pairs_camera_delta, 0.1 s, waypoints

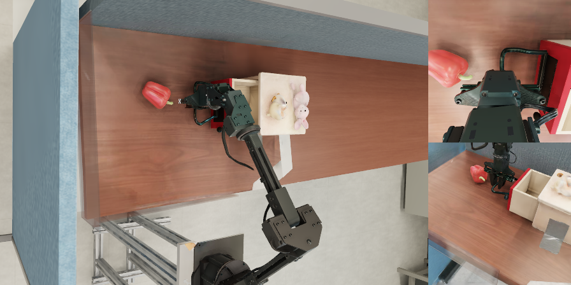R -48 -91 842, -54 -5 84, 84 -3 54, 14. Camera 762, 55 4 -83

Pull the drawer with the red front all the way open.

position x=-15 y=+1 z=-10 rotation rx=-0.2 ry=-0.5 rz=+0.1 grip=-1
